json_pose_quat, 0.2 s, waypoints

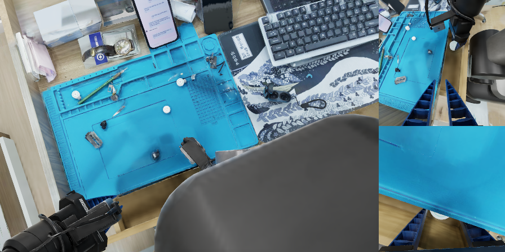R 162 -43 -63, 15 10 -98, 31 -95 -5, 61. L 187 165 91, 19 -64 -75, -98 -15 -12, 21. Camera 140 16 884, 17 -7 -98, -40 -92 0
{"right": {"position": [0.162, -0.043, -0.063], "rotation": [0.038, -0.984, -0.156, -0.082], "gripper": 0.061}, "left": {"position": [0.187, 0.165, 0.091], "rotation": [0.187, 0.695, -0.625, 0.303], "gripper": 0.021}}

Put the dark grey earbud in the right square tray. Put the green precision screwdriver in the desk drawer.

{"right": {"position": [0.161, -0.044, -0.062], "rotation": [0.038, -0.984, -0.153, -0.083], "gripper": 0.062}, "left": {"position": [0.241, 0.155, 0.094], "rotation": [0.178, 0.724, -0.613, 0.263], "gripper": 0.020}}
